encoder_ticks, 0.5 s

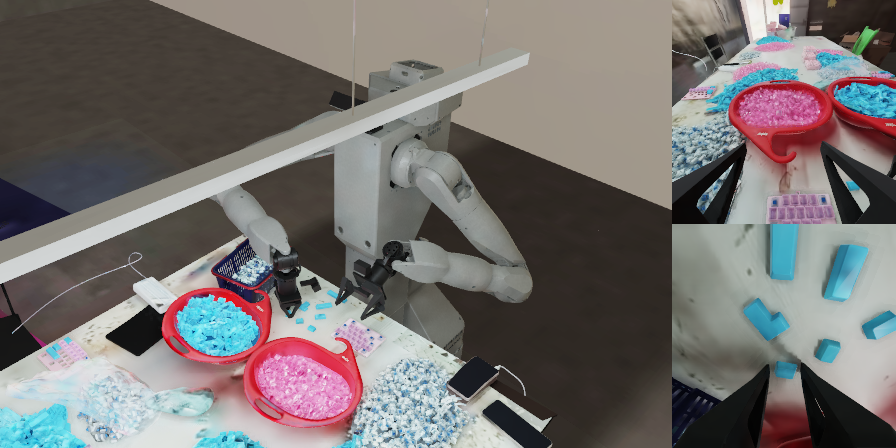R joints -70 -36 93 111 19 -18 82, 437 -10 13, -1 -1 -100, 51 86 -1, 37. L joints -20 39 -1 -147 54 41 -45, 442 254 188, 93 1 -36, 0 -100 -3, 89. Torso joints -431. Base. Head 0 55. Camera 1411 1082 1344, -61 -56 -56, -67 74 0
1254,1641,3109,3314,2262,1846,2986,37,1818,2493,2034,378,2667,2519,1540,89,-431,0,0,2048,2048,2669

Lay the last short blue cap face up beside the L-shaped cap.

1237,1642,3101,3326,2255,1847,3004,37,1818,2493,2034,378,2667,2519,1540,89,-431,0,0,2048,2048,2669
